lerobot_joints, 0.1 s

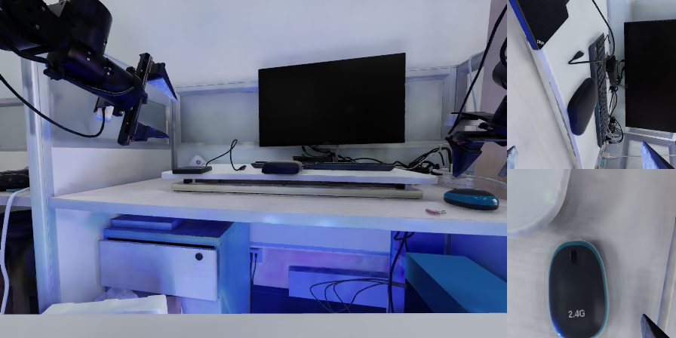R joints -28 103 70 -26 -15 -22, 408 -463 72, 50 1 -86, 0 -100 -1, 88. L joints -16 84 43 25 9 -86, 422 155 184, 86 -41 -31, 28 -14 95, 80. Camera -50 -18 112, 100 1 -7, 1 -100 -1
{"right_j1.pos": -27.9, "right_j2.pos": 102.8, "right_j3.pos": 69.8, "right_j4.pos": -26.2, "right_j5.pos": -15.2, "right_j6.pos": -22.3, "right_grip.pos": 100, "left_j1.pos": -16.2, "left_j2.pos": 83.9, "left_j3.pos": 43.1, "left_j4.pos": 24.9, "left_j5.pos": 8.6, "left_j6.pos": -85.6, "left_grip.pos": 91}

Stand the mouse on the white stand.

{"right_j1.pos": -28.0, "right_j2.pos": 102.9, "right_j3.pos": 69.8, "right_j4.pos": -26.7, "right_j5.pos": -15.2, "right_j6.pos": -22.7, "right_grip.pos": 100, "left_j1.pos": -12.8, "left_j2.pos": 81.1, "left_j3.pos": 40.8, "left_j4.pos": 24.3, "left_j5.pos": 12.8, "left_j6.pos": -84.3, "left_grip.pos": 92}
